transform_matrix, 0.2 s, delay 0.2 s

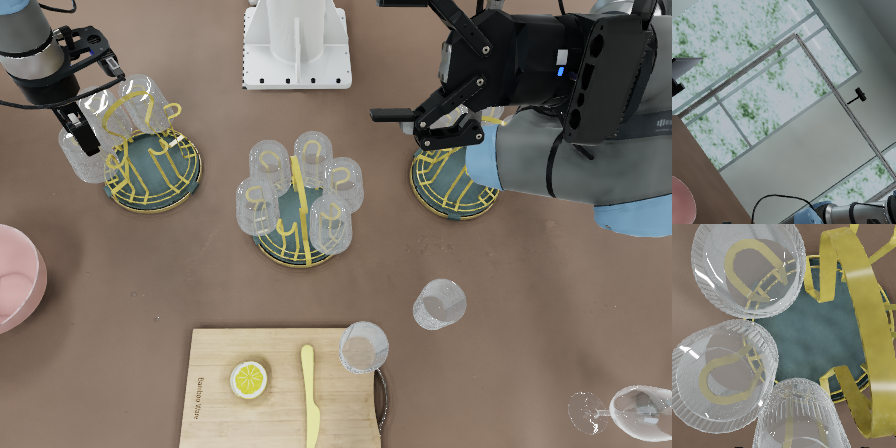R 361 -386 164, 2 -9 -100, 81 59 -4, 79. L 565 52 542, -1 -100 -1, -57 0 82, 88. Camera 834 -16 815, -40 9 -91, 7 100 7
right matrix: -0.591 0.807 0.018 0.361 0.802 0.590 -0.093 -0.386 -0.086 -0.041 -0.995 0.164; gripper: 0.079
left matrix: 0.821 -0.570 -0.010 0.565 -0.011 0.001 -1.000 0.052 0.570 0.822 -0.006 0.542; gripper: 0.088

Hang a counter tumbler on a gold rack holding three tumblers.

right matrix: -0.589 0.808 0.019 0.362 0.804 0.588 -0.093 -0.387 -0.087 -0.040 -0.995 0.198
left matrix: 0.821 -0.571 -0.010 0.565 -0.011 0.002 -1.000 0.052 0.571 0.821 -0.005 0.541
